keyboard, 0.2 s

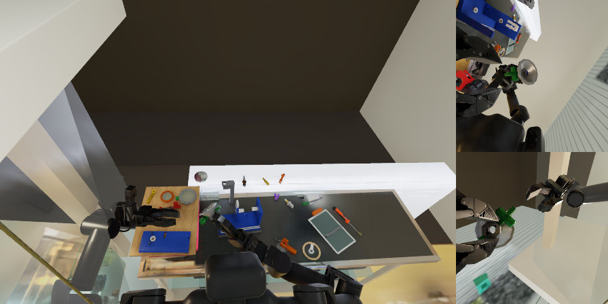R -40 855 438, -74 -52 43, 41 -85 -33, 32. L -201 874 440, 99 -5 -10, -11 -51 -86, 46. Camera 1179, 1 73 68, 100 -2 0

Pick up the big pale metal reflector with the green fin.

R> a29 r4 w2 i8 q1 j6 x32 L> r1 w1 x1
